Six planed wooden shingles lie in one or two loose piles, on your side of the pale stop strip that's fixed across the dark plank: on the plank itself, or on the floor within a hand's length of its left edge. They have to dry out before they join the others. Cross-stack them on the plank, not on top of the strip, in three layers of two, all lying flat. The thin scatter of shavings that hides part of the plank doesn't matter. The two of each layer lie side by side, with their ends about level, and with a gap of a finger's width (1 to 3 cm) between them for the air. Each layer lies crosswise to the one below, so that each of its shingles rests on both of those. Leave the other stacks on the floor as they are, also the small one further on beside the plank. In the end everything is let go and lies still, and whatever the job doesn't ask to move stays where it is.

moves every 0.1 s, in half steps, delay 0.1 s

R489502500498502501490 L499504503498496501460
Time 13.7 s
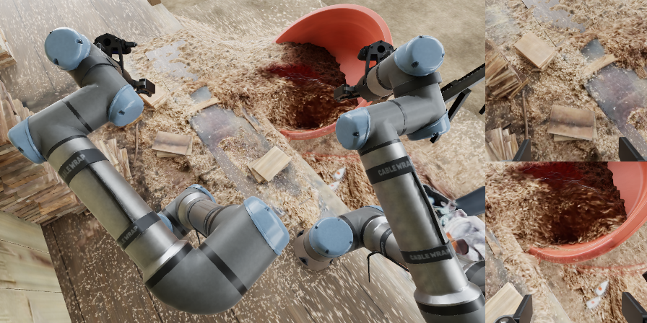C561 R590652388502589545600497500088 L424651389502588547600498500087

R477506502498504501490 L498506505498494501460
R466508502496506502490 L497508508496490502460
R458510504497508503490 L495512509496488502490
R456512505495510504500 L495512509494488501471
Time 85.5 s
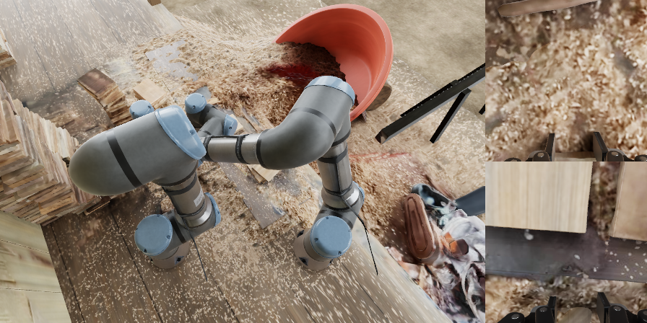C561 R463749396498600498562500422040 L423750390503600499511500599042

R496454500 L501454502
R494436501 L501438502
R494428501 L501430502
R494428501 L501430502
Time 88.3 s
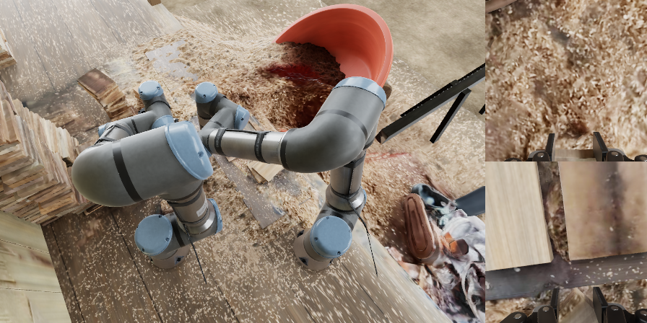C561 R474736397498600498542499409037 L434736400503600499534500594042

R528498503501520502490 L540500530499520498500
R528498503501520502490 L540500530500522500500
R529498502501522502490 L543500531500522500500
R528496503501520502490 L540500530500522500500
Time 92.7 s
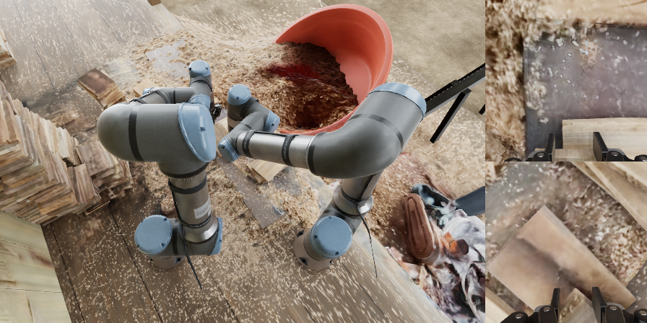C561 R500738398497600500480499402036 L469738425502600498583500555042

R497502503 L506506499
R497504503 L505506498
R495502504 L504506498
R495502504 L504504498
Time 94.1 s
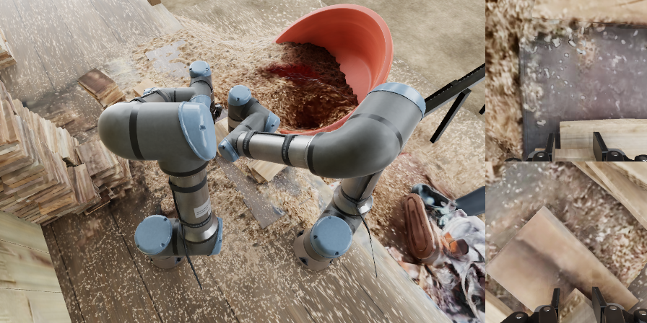C561 R500739398497600500479499402035 L470739425502600497584500555042

R499508503501502502518 L505510498
R497504503501500502518 L505508498
R497502503501500502518 L505506496
R497502503500500500518 L505504496
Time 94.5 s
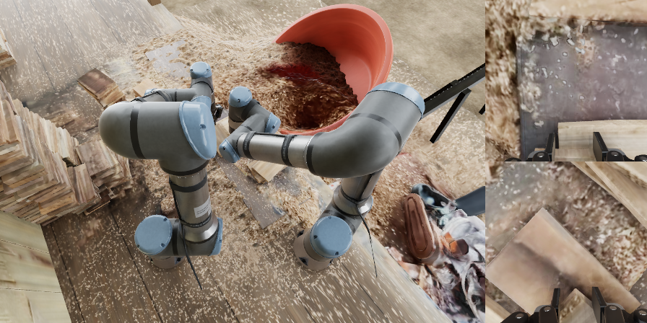C561 R501740398497600500479500402036 L470740425502600497584500555042

R496500502500500500517 L503502497
hold
hold
hold
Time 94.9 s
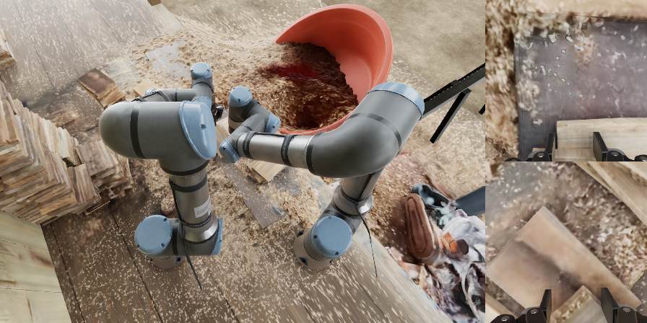C561 R500740398497600500479500402053 L470740425502600497584500554042

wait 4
R501498502 L498498505
R501494502 L497494508
R502458499500502500500 L501458506500504500500
R503424497501504502500 L504424505
R508420490501508502525 L515420500500510500500
R512428483501512502525 L525428497500512500500
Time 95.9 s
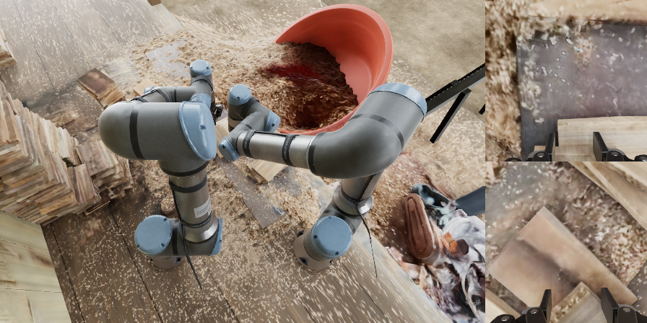C561 R500736398497600500478499402053 L470737425502600496584500554042

R516446477501516502525 L534444493500516500500
R519458474501518502525 L539458493500518500500
R521466473501518502514 L542464492500520500500
R523472472501518502500 L542468492500520500500
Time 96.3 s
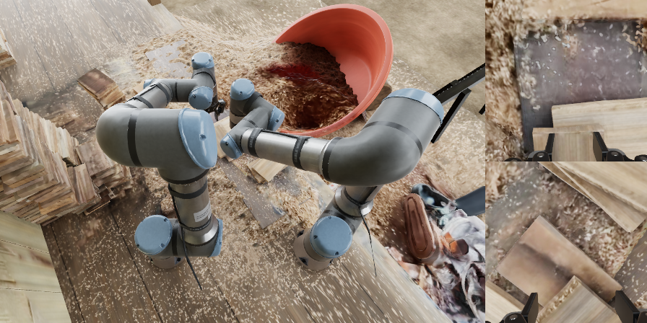C561 R502729395496600501471500404078 L474729424502600496588500548042

R518478477501516502500 L534474493500516500500
R518482477501516502500 L536480492500516500500
R518486477501518502500 L537482490500518500500
R519488474501518502500 L542484490500518500500
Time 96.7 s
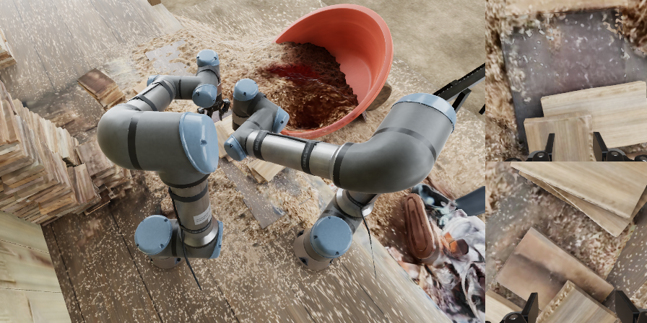C561 R504726393496600501465500406078 L478727423502600495591500541042

R523488472501520502500 L545486488500520500500
R522488470501520502500 L547486487500522500500
R521490473501520502500 L543486489500520500500
R521492473501520502500 L545488488500520500500
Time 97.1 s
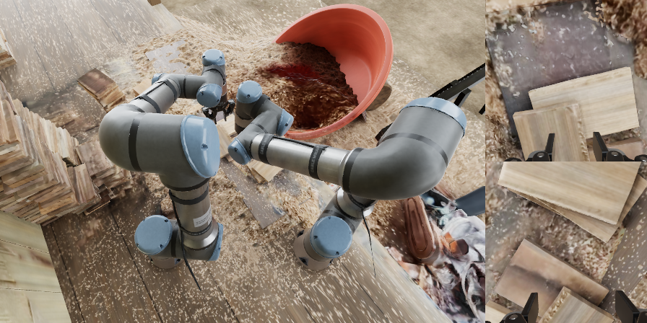C561 R507725389495600502457500410078 L484726422502600495594500534042

R521492473503520501500 L544488486500520500500
R521494473503520501500 L546490486500520500500
R521494473503522501500 L546490486500522500500
R521494473501522502500 L548490485500522500500
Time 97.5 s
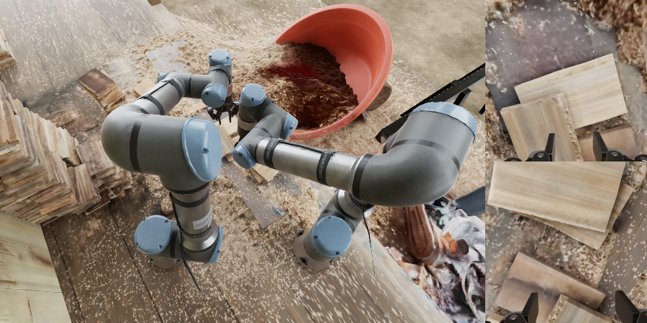C561 R509724386495600503450500414078 L489725420501600494597500526042

R519494474501520502500 L543492487500520500500
R519494474501520502500 L543492487500520500500
R519496474501520502500 L544494486500520500500
R519496474501520502500 L546496486500520500500
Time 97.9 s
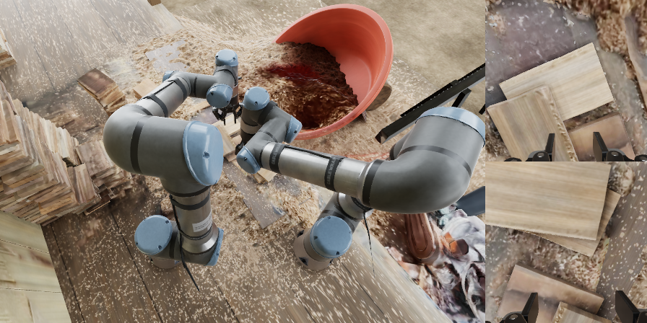C561 R511723383495600504442500418078 L494723418501600494598500517042

R519496474501520502500 L548496485500522500500
R519496474501520502500 L547496483500522500500
R522496475503522501500 L547496483500522500500
R522498475503522501500 L547498483500522500500
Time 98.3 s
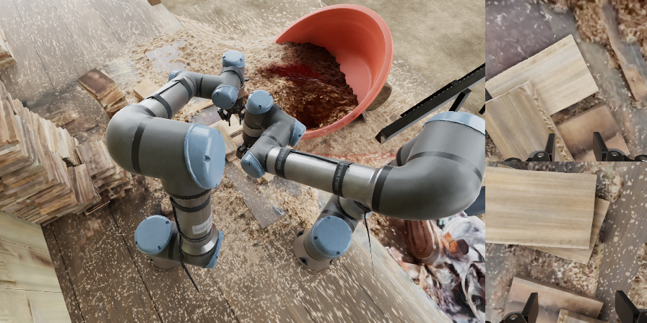C561 R513723380494600504436500423078 L499723417501600494600500510042

R520498476503522501500 L547498483500522500500
R520498476503522501500 L547498483500522500500
R520498476501522502500 L546498481498522501500
R520500476501522502500 L546498481498522501500
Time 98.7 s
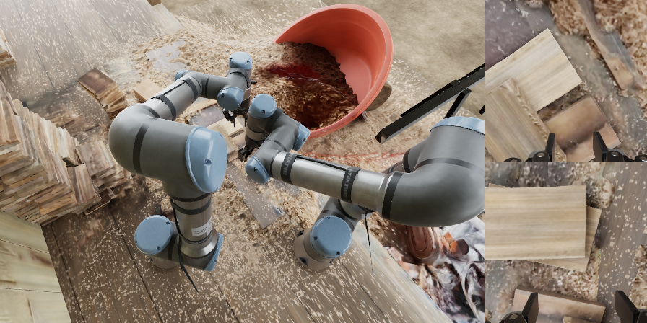C561 R515722377494600506429500430078 L505723414500600493600500500042

R520500476501520502500 L546498481498522501500
R515500480501516502500 L537498485500516500500
R515500480503516501500 L537500485500516500500
R516500482503516501500 L539500485500518500500
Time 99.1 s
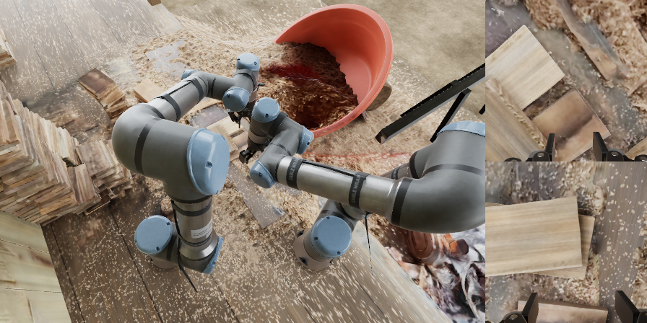C561 R517722375494600507423500436078 L510723412500600493600500492042

R517500479503518501500 L541500484500520500500
R517500479503520501500 L544500480500520500500
R519500478501522502500 L546500479500522500500
R519500478501522502500 L546500479498522501500
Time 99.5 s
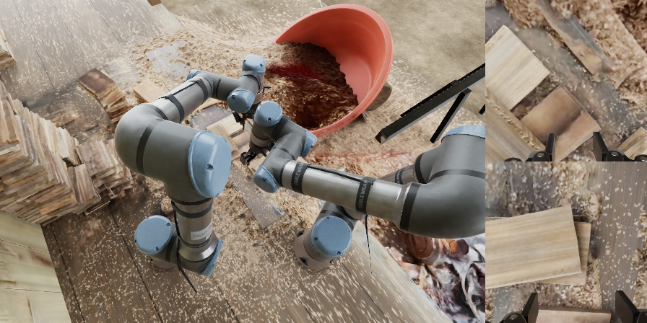C561 R519722372494599508419500442078 L515723410499600493599500484042

R514500483501516502500 L536500484498516501500
R515500484501516502500 L536500484498516501500
R515500484503516501500 L536500484500516500500
R516500482503518501500 L540500482500518500500
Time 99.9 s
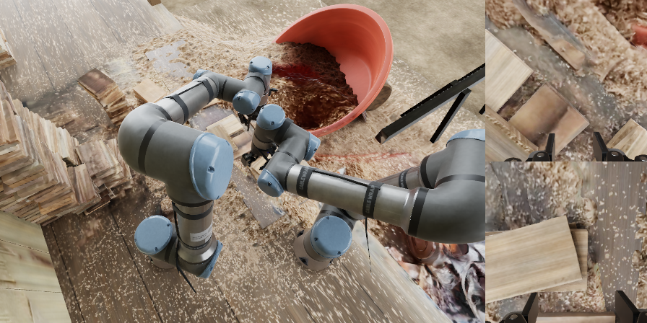C561 R521722370494599509415500448078 L519723408498600492597500476042

R518500481503520501500 L544500480500520500500
R518502481503522501500 L546498479500522500500
R520502480503522501500 L545498478500522500500
R515502484501516502500 L536498482500518500500
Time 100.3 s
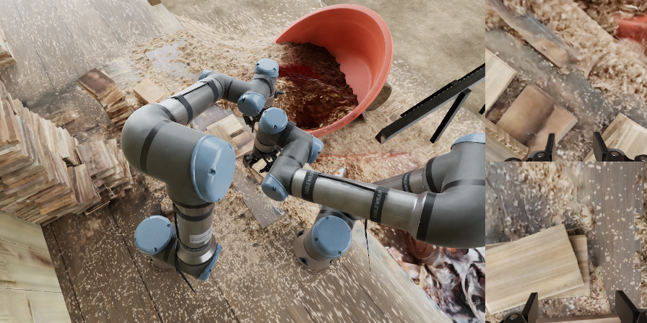C561 R523722368495599511410500456078 L524723406498600492595499468042

R515500484501516502500 L536500482501518502500
R515500484500516500500 L536500482499518503500
R517500484502518499500 L539500480499518503500
R517500484502520499500 L543500478498520501500
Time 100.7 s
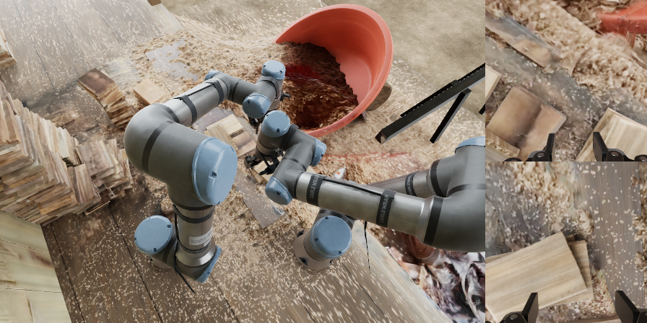C561 R524722366495599511408500462078 L529723403497600492592500461042

R519502483503522501500 L545500478498520501500
R519502483503522501500 L545500478500522500500
R516502486501516502500 L536500482500516500500
R516502486501516502500 L535500480500518500500
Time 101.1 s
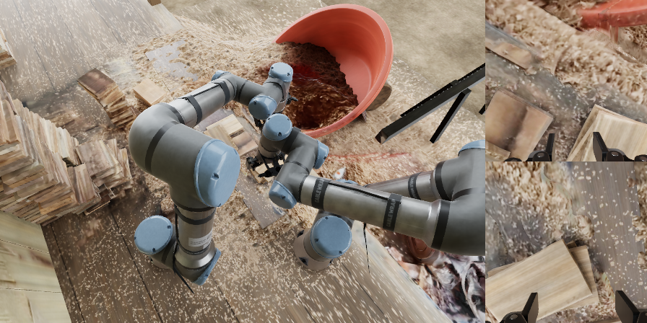C561 R526722364496599513405500470078 L534723401496600492589500454042

R516502486501516502500 L535500480500518500500
R516500486502518499500 L537500479500518500500
R516500486502518499500 L538500478500518500500
R516500486502518499500 L537500479500518500500
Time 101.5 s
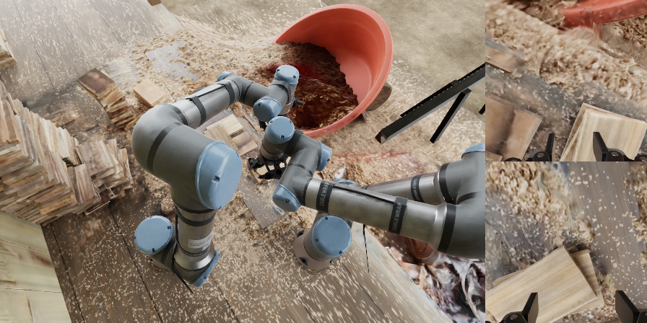C561 R528722363497599513403500477078 L538723398495600492585500448042

R514502487502518499500 L535500480500518500500
R515502489503516501500 L531500482499516503500
R511502491503514501500 L527500486499514503500
R512502492501512502500 L525500487501512502500
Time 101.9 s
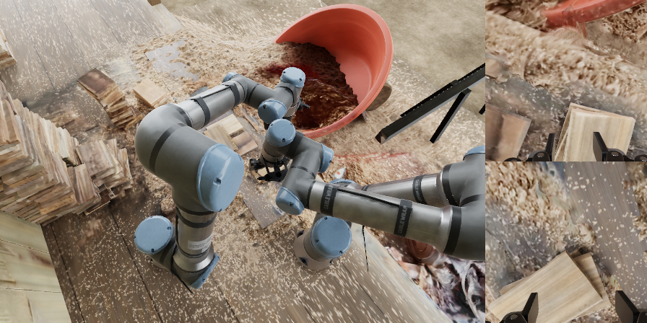C561 R530722361498599514401500484078 L541723396495600492581500442042

R510500493500510500500 L523500487500512500500
R510500493500510500500 L521500488500510500500
R510500493500508500500 L521500488500510500500
R508502494500508500500 L519500489500508500500
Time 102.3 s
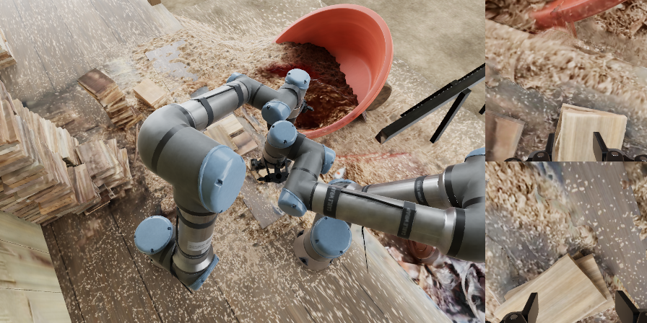C561 R531722361498599514401500488078 L544723395494600492579500438042

R508502494502508499500 L517500490500508500500
R508502494502508499500 L516500491500508500500
R506502495502506499500 L514500492500506500500
R506500495500506500500 L512500492500506500500
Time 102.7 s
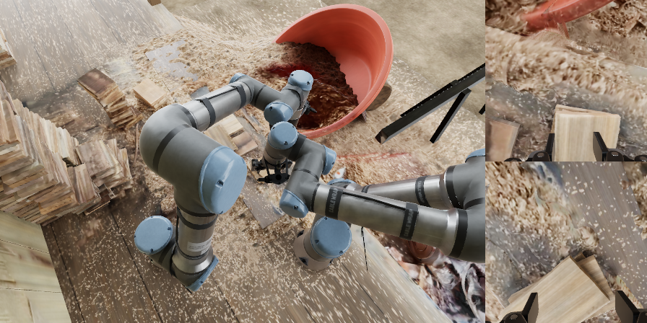C561 R531722360499599515400500491078 L546723393494599492577500436042

R505500496 L512500492
R505500498501504502500 L511500495500506500500
R505502498 L511500495
R505502498501504502500 L509500496
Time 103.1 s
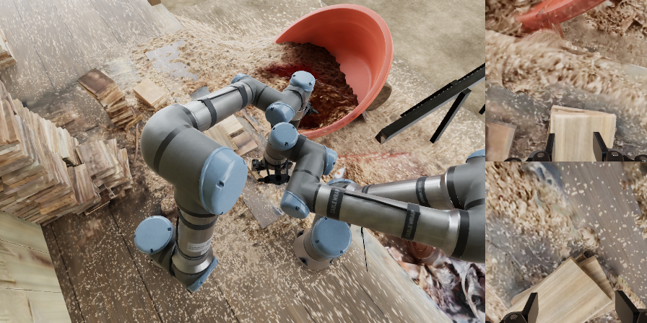C561 R532722360499599515400500493078 L547723393494599492575500434042

R505502496 L509500496500504500500
R504500498500504500500 L508500494
R503500497 L508500494501504502500
R505502498500504500500 L508500494
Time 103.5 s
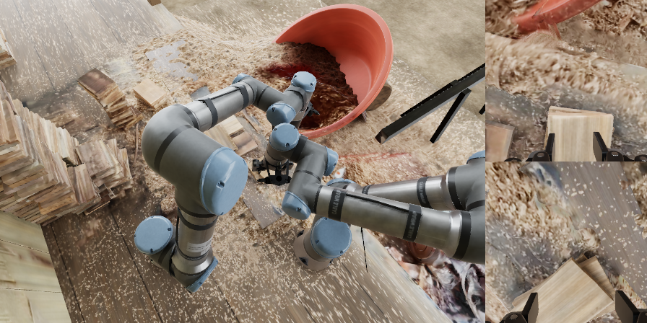C561 R532722359499599515400500495078 L548723392494599492574499433042

R504500498 L509500496501504502500
R504500498500504500500 L509500496
R505500498 L509500496500504500500
R505502498502504499500 L509500496
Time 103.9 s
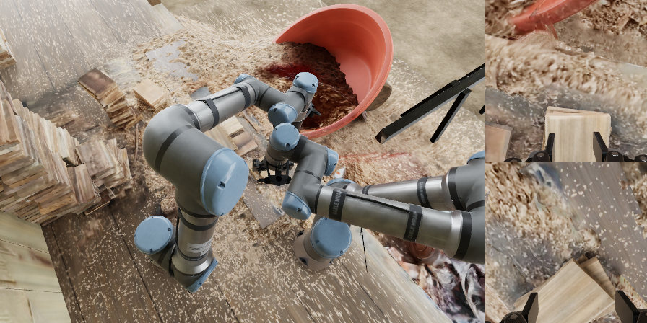C561 R533722359499599515400500496078 L549723392493599492574500432042

R504502498 L507500497
L505500498
L504500498
hold
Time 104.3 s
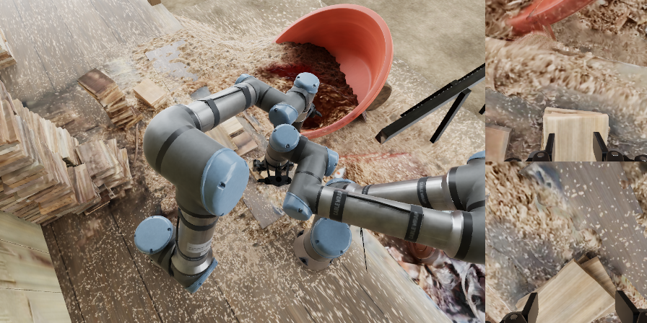C561 R533722359500599516400500497078 L549723391493599492573500432042

hold
hold
R500504500 L509504509
R501508502 L516508517500502500500
R501508502 L515506518
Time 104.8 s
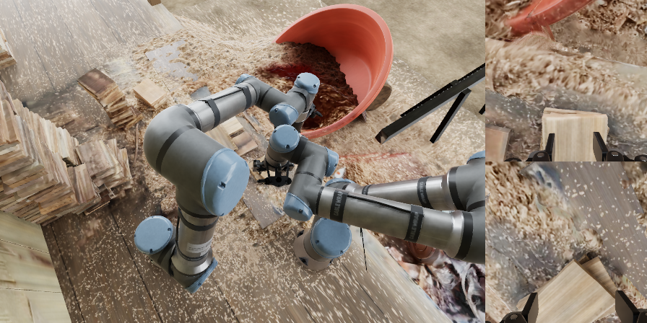C561 R533723359500599516400500497078 L550723392493599492573500431042

R499516503 L515516518
R499524503 L515524518
R499528503 L513528514
R499536503498502501500 L510536513
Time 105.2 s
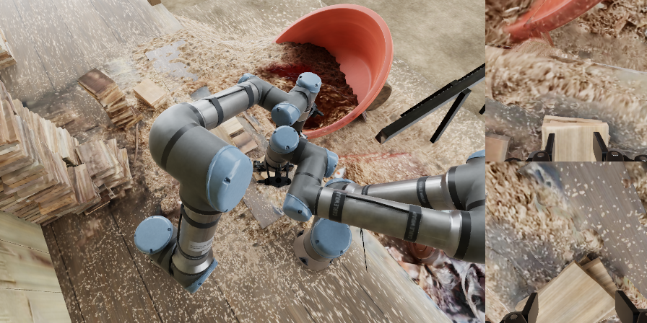C561 R533725359500599516400500498078 L552725394493599492572500431042

R500540500 L507540510
R500544500 L505544506
R500546500 L502546504
R500544500 L501546502
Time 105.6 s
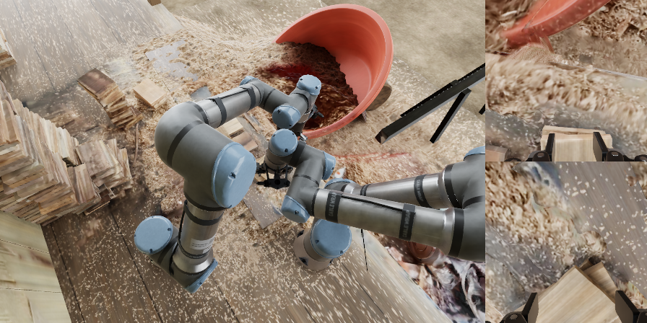C561 R533730359500599516400500498078 L553730395493599492572500431042

R500542500 L500544500
R500538500 L500542500
R500532500 L500536500
R499528498 L498530501
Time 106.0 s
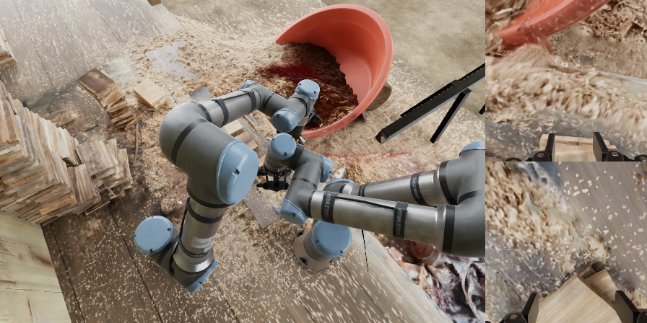C561 R533735359500599516400500498078 L553735395493599492572500431042

R497522499 L498524501
R497516499500500500490 L494518496
R497510499500500500490 L491512491
R498506501500500500490 L491508491
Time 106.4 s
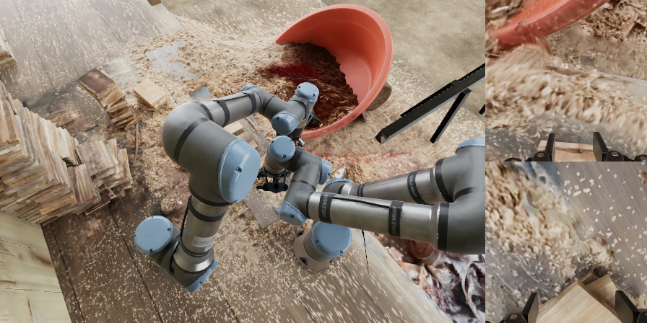C561 R533737359500599515400500498078 L553737395493599492572500431042

L490504492
R500500500500500500491 L490500493
R500500500500500500488 L494498496
R500500500500500500488 L495498498
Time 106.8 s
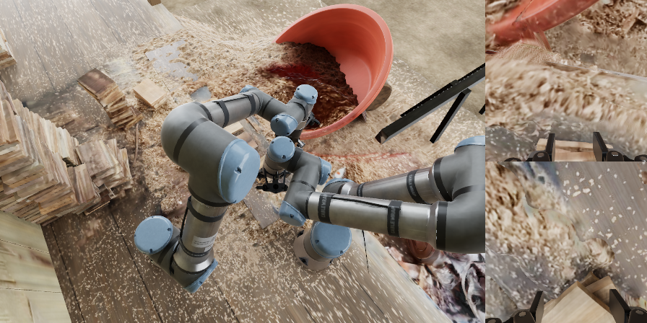C561 R533737359500599516400500499068 L552738394493599492572500431042

R500500500500500500482 L496498500
R500500500500500500486
R500498500500500500486
R500498500500500500488
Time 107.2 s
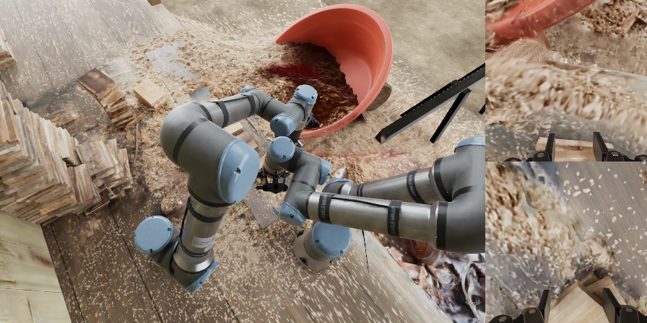C561 R533737359500599516400500499052 L552738394493599492572500431042

R500498500500500500486
R498498501500500500488
R498498501500500500485
R498498501500500500487
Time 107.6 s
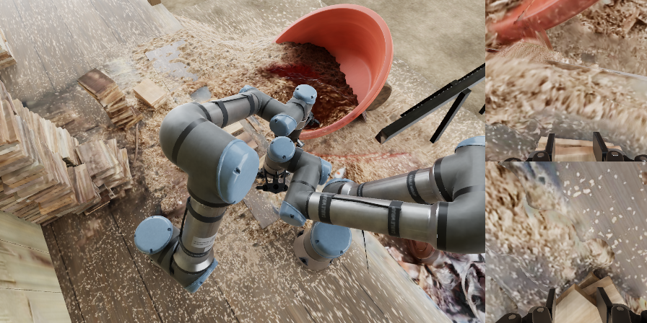C561 R533737359500599515400500498041 L552738394493600493572500431042

R501498502500500500460 L500502496
R501500502500500500461 L500502496
R501500502500500500461 L500502496
R501500502500500500461 L500502496
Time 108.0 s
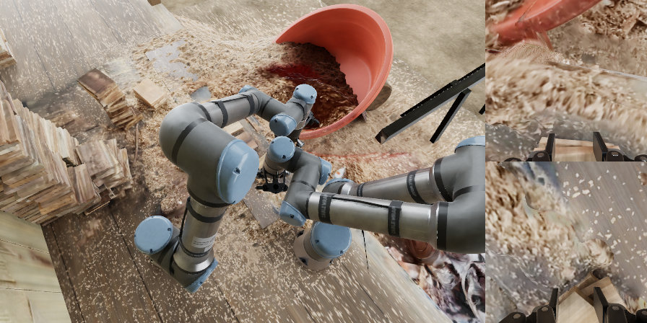C561 R533737359500599515400500498038 L552737394493600493572500431042

L500502496
L500502496
L500502496
L500502496
L500502496
R501496502 L500498496
R501492502 L500494496
R501476502 L500478496
R502460504 L500464496
R502464504 L500466496
R502472504 L500474496
R501482502 L500486496
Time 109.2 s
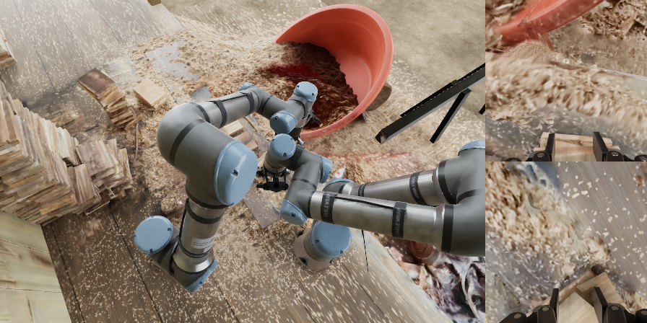C561 R533733359500599515400500498038 L552734394493600493572500431042

R501490502 L500494496
R501494502 L499498494
R499496503 L499500494
L499502494
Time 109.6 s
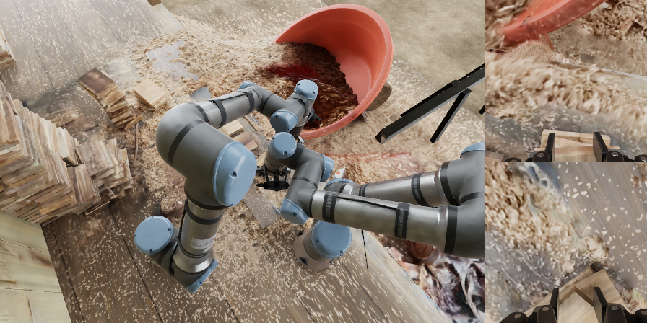C561 R533732359500599515400500498038 L552733394493600493572500431042

L500502496
L500502496
R500500509500494500490 L491502504498496501500
R500500515500488500490 L484502514498490501500
R498500521500484500490 L477502521500484500500
R498500525500480500490 L471502528500480500500
R499500527500478500490 L469502529500478500500
